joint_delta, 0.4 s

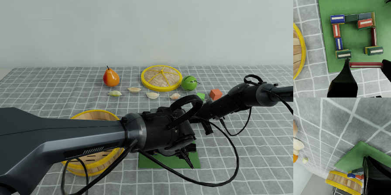R joints 6 117 -66 53 46 33, 383 -130 19, 10 60 -79, -89 -30 -34, 0. L joints -62 109 -79 20 54 -64, 246 -35 64, 29 -4 -96, -15 -99 0, 63. Camera 4 27 507, 73 -1 -68, -1 -100 0

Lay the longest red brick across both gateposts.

R500501500493500503500 L512533453512526445496
